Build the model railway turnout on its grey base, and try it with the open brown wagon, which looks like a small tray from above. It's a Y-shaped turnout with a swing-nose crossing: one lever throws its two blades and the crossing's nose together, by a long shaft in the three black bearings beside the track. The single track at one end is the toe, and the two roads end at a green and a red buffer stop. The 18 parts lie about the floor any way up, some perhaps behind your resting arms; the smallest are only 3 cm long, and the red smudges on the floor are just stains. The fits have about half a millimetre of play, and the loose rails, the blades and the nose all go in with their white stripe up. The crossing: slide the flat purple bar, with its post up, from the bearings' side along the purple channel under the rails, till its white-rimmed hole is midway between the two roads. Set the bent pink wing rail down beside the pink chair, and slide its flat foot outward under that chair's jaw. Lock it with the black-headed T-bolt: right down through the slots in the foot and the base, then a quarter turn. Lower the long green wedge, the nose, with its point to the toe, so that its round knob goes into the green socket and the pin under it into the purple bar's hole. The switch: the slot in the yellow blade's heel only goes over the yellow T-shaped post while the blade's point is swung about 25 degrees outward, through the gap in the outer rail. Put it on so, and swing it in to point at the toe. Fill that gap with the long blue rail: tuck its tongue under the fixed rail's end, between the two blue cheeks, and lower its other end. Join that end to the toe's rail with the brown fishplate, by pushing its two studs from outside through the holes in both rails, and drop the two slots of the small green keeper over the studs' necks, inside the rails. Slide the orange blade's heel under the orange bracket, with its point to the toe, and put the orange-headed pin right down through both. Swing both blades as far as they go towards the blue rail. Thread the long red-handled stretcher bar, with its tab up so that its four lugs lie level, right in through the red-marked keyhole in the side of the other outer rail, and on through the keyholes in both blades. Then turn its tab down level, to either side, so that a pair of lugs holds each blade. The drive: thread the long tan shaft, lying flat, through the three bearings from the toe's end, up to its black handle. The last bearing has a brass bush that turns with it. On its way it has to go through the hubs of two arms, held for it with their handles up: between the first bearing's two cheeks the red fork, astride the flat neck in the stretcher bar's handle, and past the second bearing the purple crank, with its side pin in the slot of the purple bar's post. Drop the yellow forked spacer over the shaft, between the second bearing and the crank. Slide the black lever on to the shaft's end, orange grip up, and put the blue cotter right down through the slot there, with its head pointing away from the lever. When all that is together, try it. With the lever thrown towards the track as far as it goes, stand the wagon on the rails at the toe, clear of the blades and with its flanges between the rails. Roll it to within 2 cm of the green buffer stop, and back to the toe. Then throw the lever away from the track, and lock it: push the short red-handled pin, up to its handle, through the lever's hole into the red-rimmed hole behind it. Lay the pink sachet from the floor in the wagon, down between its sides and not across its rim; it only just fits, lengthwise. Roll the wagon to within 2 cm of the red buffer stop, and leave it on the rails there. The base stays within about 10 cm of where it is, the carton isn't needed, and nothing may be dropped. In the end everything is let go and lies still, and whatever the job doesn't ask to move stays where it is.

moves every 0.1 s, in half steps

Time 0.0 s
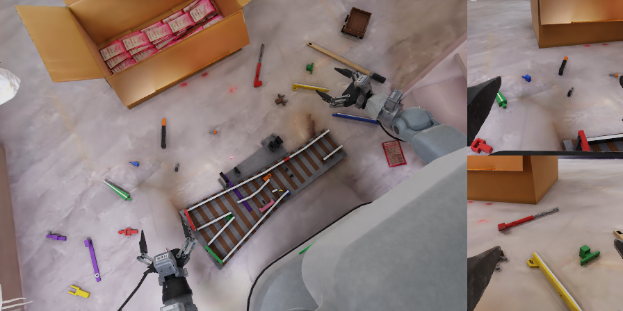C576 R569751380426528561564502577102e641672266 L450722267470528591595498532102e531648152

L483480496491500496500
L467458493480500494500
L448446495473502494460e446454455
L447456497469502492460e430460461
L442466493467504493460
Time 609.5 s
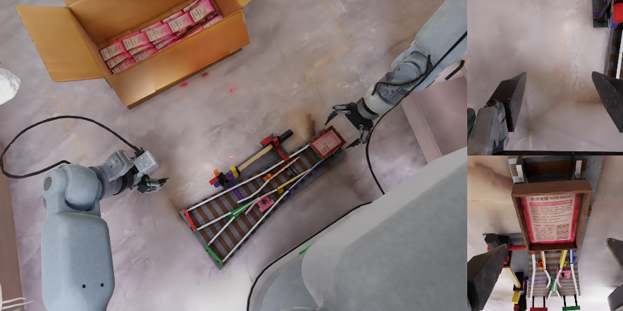C576 R573748327459587472558501419091e615594363 L447732301538587531559503420060e445640196

R491518499
R491520499498500499500
R492522497
R494514498
R494510498
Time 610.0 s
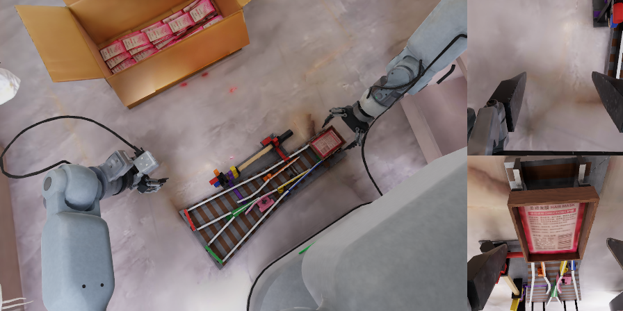C576 R572753327460587471558500419091e613598363 L447732301538587531559503420060e445640196

R492510497
R491510499
R494510498
R493512500
R493510500
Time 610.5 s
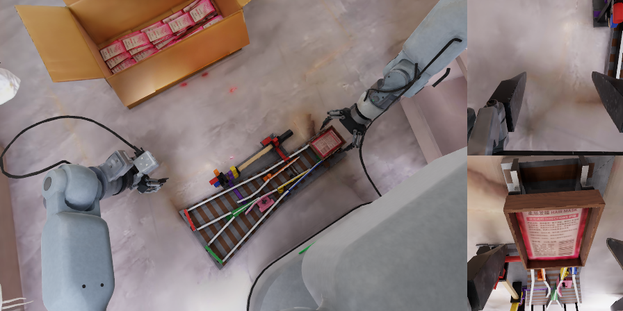C576 R572756326460587471559500419091e612601363 L447732301538587531559503420060e445640196

R493504500
R494500501
R496498499
R496498499
R496498499499500502460
R496498499499500502460
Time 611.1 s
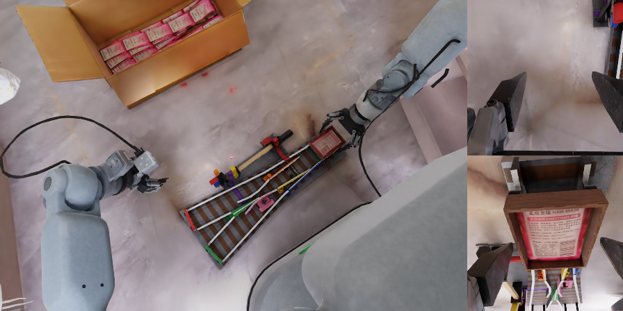C576 R571756326459587471558500419077e611601363 L447732301538587531559503420060e445640196

R497500501500500500460
R497500501500500500460
R497500501500500500460
R499500502500500500460
hold
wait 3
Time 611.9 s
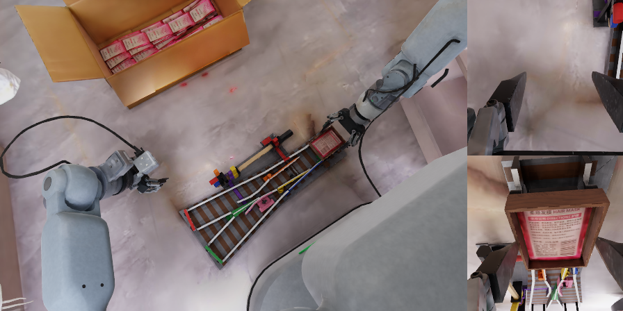C576 R571756326459587471559500419072e611602363 L447732301538587531559503420060e445640196

R491500496
R483502489
R470502480
R461502475
R449504469500506500490
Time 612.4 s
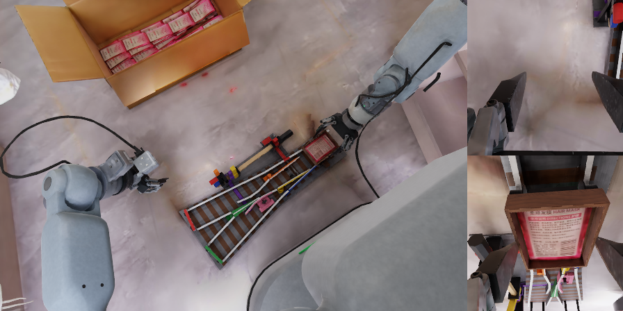C576 R564756322459586471558500419072e608603363 L447732301538587531559503420060e445640196

R442504465500512500490
R464504479503508499490
R465504477503506499490
R452504471501510498490
R464502479500506500490
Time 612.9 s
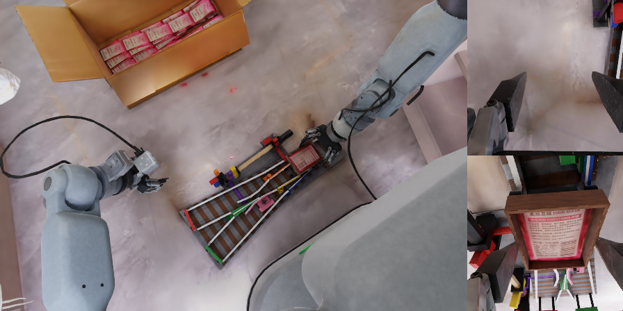C576 R552756314457586474552500414072e602607362 L447732301538587531559503420060e445640196

R465502480
R451502473
R462502478
R464502479
R451502473
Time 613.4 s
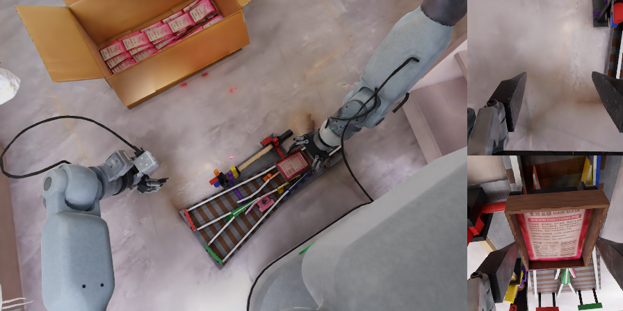C576 R542756308457586474551500414072e596609361 L447732301538587531559503420060e445640196

R460502477
R462502478
R451502473
R462502478
R461502479502506501490
